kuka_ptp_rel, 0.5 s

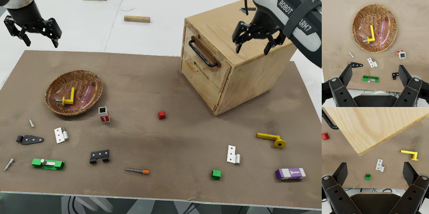R joints -9 5 18 -80 0 86 11, 560 -271 387, 2 3 -100, -1 -100 -3, 88. L joints -4 0 5 -86 2 91 1, 567 422 385, 9 7 -99, 4 -100 -6, 88. Camera -2 -3 862, 57 3 -82, 5 -100 0

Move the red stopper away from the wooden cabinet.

L: PTP_REL {A1 -1.47, A2 -3.76, A3 -0.81, A4 -11.04, A5 -5.88, A6 7.82, A7 8.40}
